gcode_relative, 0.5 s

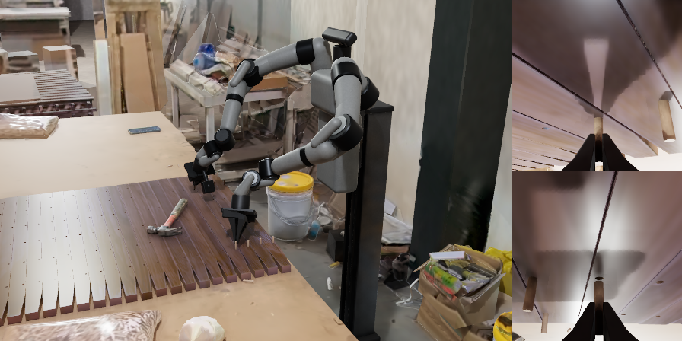R 451 -240 53, 9 -56 -83, 99 14 1, 4. L 445 251 47, 29 50 -82, -87 49 0, 4. Camera 902 1708 826, -31 -89 -34, -94 34 0

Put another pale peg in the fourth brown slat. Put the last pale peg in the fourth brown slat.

T1 G91 G1 X1.0 Y-0.1 Z-3.8 A0.3 B-0.1 C0.5 S2.0
T2 G91 G1 X0.0 Y0.0 Z0.0 A0.0 B0.0 C0.0 S1.6
